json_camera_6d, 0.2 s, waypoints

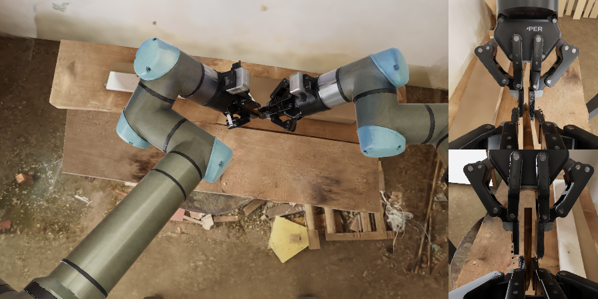R 98 -90 826, -70 19 69, 0 -96 27, 9. L 71 -94 809, 64 21 74, -1 96 -27, 22. Camera 973, 0 -26 -97
{"right": {"position": [0.098, -0.090, 0.826], "rotation": [-0.711, -0.188, -0.677, 0.002, -0.964, 0.266], "gripper": 0.009}, "left": {"position": [0.071, -0.094, 0.809], "rotation": [0.766, -0.166, -0.621, -0.007, 0.964, -0.266], "gripper": 0.022}}

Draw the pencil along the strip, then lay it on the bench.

{"right": {"position": [0.098, -0.091, 0.827], "rotation": [-0.721, -0.181, -0.669, -0.001, -0.965, 0.261], "gripper": 0.000}, "left": {"position": [0.072, -0.094, 0.812], "rotation": [0.770, -0.165, -0.617, -0.007, 0.964, -0.265], "gripper": 0.021}}
